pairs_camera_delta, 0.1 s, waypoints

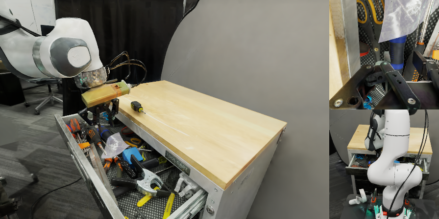R -215 61 594, 7 85 52, -72 40 -57, 42. Camera 265, 7 -91 -41

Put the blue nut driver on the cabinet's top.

position x=+2 y=+23 z=+21 rotation rx=-1.0 ry=+0.9 rz=+1.8 grip=+1
